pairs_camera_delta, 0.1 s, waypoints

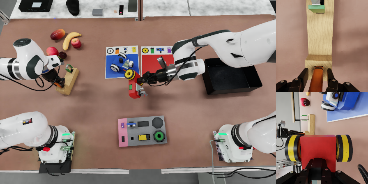R 12 -68 851, -90 18 41, 44 31 84, 19. L -513 -46 921, -4 47 88, 98 21 -6, 42. Camera 936, -2 -36 -93

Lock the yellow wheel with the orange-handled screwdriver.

R: position x=+0 y=+0 z=+0 rotation rx=+0.1 ry=+0.0 rz=+0.4 grip=-19 | L: position x=-1 y=+0 z=-1 rotation rx=+0.2 ry=-0.1 rz=+0.2 grip=-4
